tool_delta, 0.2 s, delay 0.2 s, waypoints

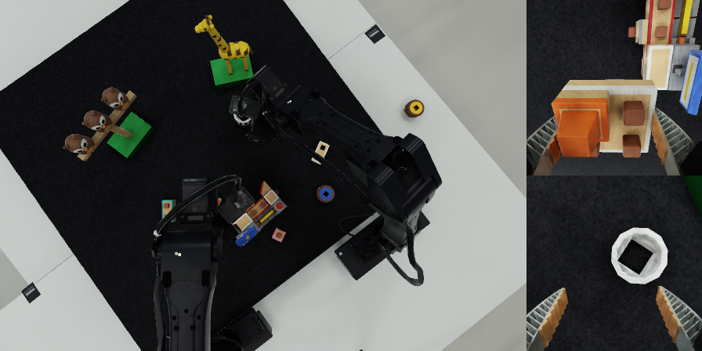R -23 764 194, -43 90 5, 21 4 98, 77. L -106 643 -59, -1 99 11, 65 9 -76, 63. Camera 833, 0 100 6, 100 0 0

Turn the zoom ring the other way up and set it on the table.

R517525518496509507499 L556534490496498501480
